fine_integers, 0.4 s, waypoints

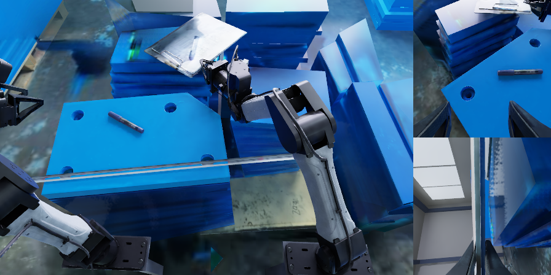R 572 51 262, 79 61 -6, -7 -1 -100, 9. L 297 441 415, 69 -42 -60, -51 -86 2, 55. Camera -72 8 888, 50 3 -87, 4 -100 -2
57169,5117,26208,-14919,7672,-6674,862,29720,44137,41508,25113,-6748,12574,5474

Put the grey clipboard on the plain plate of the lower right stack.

57196,4938,31393,-14218,6979,-7095,0,29708,44093,41508,25064,-6731,12560,5464
